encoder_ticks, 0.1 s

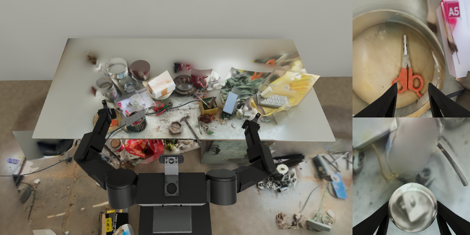R joints -29 48 33 -60 -65 -30 48, 468 -559 24, 34 -24 -91, -57 -82 0, 59. L joints 44 -44 -47 62 66 27 -60, 547 444 80, 33 8 -94, 32 -95 3, 42. Camera -106 -18 1293, 47 0 -88, -2 -100 0
1723,2595,2420,1366,1303,1706,2598,59,2554,1545,1511,2756,2794,2350,1363,42

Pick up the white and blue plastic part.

1724,2596,2420,1365,1302,1707,2597,18,2544,1510,1536,2830,2822,2359,1354,42
